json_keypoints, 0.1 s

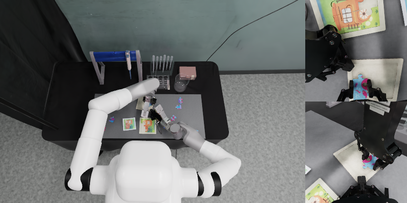R 426 -14 17, 65 60 -47, 67 -74 0, 0. L 481 2 19, 0 1 -100, 14 99 1, 28. Camera 19 -30 1186, 38 1 -93, 4 -100 1
{"right": {"points": [347.6, -86.0, 72.8, 419.0, -7.0, 16.6, 432.5, -21.8, 16.5]}, "left": {"points": [481.0, 1.0, 139.0, 484.4, 25.7, 19.1, 477.6, -22.2, 18.8]}}

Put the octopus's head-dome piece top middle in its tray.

{"right": {"points": [347.6, -85.7, 72.7, 419.1, -6.8, 16.6, 432.5, -21.5, 16.5]}, "left": {"points": [481.0, 1.0, 138.7, 484.1, 23.1, 18.8, 477.9, -20.0, 18.6]}}
